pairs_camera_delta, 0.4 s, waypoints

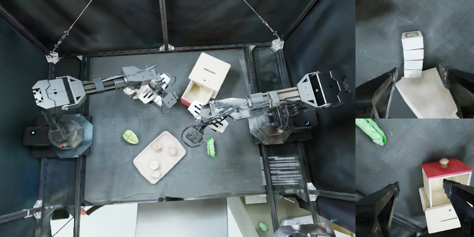R 110 1 875, -3 15 99, -81 -58 7, 62. L -103 -107 998, -2 24 97, -68 71 -19, 62. Camera 1030, 0 -24 -97

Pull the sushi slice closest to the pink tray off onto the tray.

R: position x=+7 y=-6 z=-15 rotation rx=-5.3 ry=+0.9 rz=-7.4 | L: position x=+2 y=-4 z=-9 rotation rx=+0.3 ry=+0.6 rz=-0.4
